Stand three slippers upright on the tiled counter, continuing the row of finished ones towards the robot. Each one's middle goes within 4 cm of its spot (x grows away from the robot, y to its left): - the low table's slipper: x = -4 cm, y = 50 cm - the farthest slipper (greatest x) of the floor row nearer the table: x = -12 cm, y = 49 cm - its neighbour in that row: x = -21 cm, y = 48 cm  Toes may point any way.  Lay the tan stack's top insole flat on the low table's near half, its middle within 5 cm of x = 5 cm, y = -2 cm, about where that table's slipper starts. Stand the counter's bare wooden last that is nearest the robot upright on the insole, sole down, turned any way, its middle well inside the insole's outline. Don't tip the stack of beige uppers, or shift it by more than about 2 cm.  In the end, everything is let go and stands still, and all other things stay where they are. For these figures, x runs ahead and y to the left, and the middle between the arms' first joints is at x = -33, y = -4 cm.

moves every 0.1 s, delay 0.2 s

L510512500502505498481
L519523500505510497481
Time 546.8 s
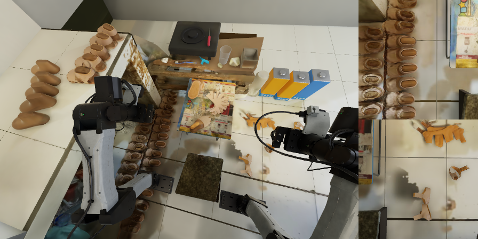C567 R582622280510587548597501477098 L451621311513588546597497476098

L523524499506512496491
L528522496508515495500
L530523497509516495500
L529522496508515495500
L530523496508516495500
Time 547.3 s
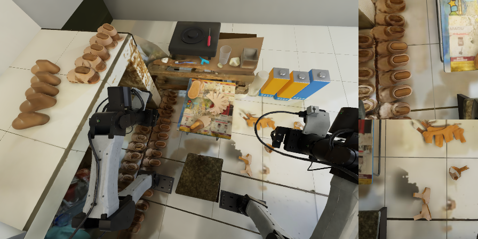C567 R582622280510587548597501477098 L457632311521585548594495467080

L531524497509517495500
L529522496508516495500
L530523496507517495500
L531524497508517495500
L529522496508516495500
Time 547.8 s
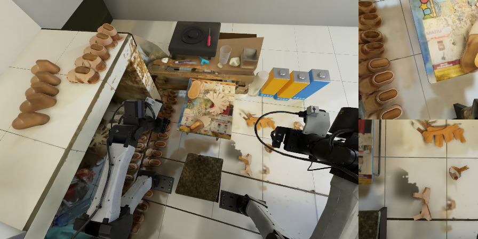C567 R582622280510587548597501477098 L468646311536578551586494449080

L529523495508517495500
L531523496509517494500
L529522495508517495500
L530524494507517495500
L530523496508517495500
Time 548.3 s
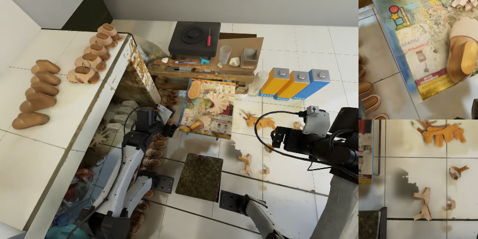C567 R582622280510587548597501477098 L477657311548571551576495435080

L528525495506516496500
L520517494503512497500
L517512495503511498500
L517509497505510497500
L517511497505510497500
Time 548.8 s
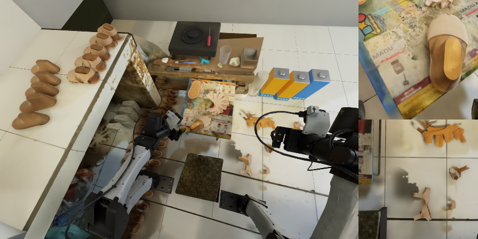C567 R582622280510587548597501477098 L486667310559565548565496424080

L514511496503509498500
L513507496503508498500
L512505497503507498500
L511504497503507498500
L511505497503507498500
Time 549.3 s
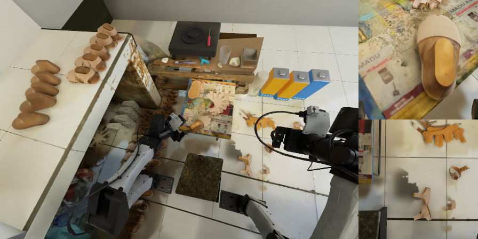C567 R582622280510587548597501477098 L490672310564562546559498419080

L511505497503507498500
L510503497503506499500
L507501497502505499500
L506498498502504499500
L505497499502504499500
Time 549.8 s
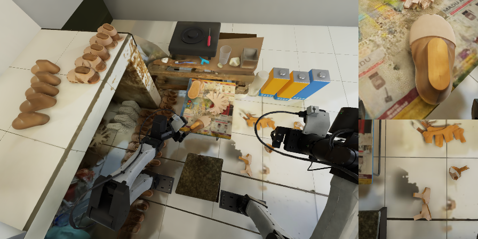C567 R582622280510587548597501477098 L493674309567560544556498417080

L505497499502503499500
L505497499503503499500
L505497499503503499500
L504497499502503499500
L504497499502503499500
L504497500502503499500
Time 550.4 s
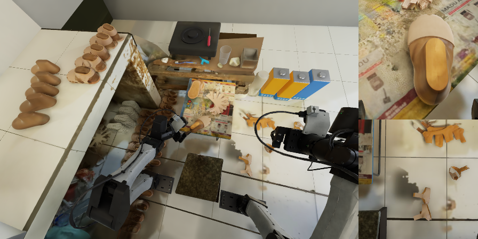C567 R582622280510587548597501477098 L493674309567560543555498417080

L504497500502503499500
L504497500502503499500
L504496500502503499500
L504496500502503499500
L504497500502503499500
L503497500502502499500
L503496500502502499500
L503497500
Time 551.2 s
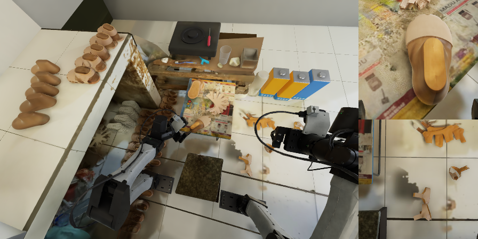C567 R582622280510587548597501477098 L493675309568560543554498416080

L503496500
L503497500
L503497500
L503497500
L503497500
L503497500
L502498500
L502498500
L501499500
hold
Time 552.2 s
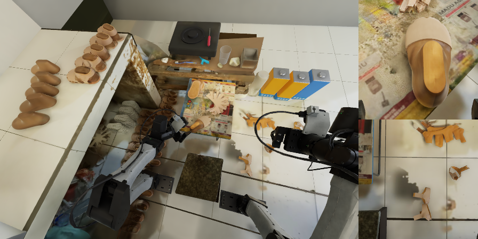C567 R582622280510587548597501477098 L493674309569559543554499416080

L511509504502501498500
L521518507503501496500
L524529504500500496500
L514526501496498498500
L510521503496497499500
